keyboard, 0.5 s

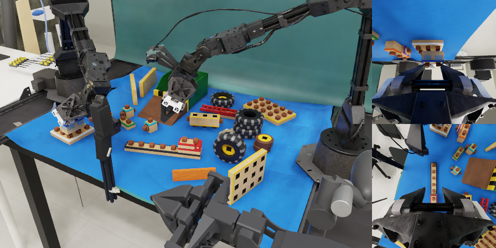R -54 414 760, -49 87 10, 19 0 98, 47. L -337 464 828, -59 68 44, -59 0 -81, 45. Camera 546, 0 51 86, 100 0 0

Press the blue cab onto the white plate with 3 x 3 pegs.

L> d1 f4 w1 q1 x45
